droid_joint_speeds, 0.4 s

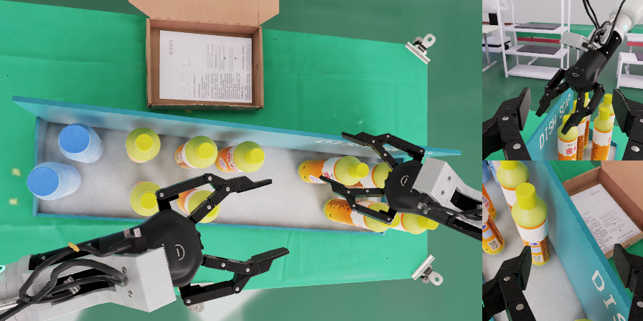R joints 97 -27 -88 79 -39 -38 8, 481 -140 288, 42 67 -61, 87 -50 4, 74. L joints -72 43 46 -53 26 81 17, 411 23 449, 22 -98 0, -98 -22 0, 75. Camera 464 180 889, 2 -26 -96, -3 -96 26

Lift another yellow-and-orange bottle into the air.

[-1.77, -0.29, 1.25, 0.00, 1.08, 0.31, -1.72, 0.31, 0.00, 0.00, 0.00, 0.00, 0.00, 0.00, 0.00, 0.29]
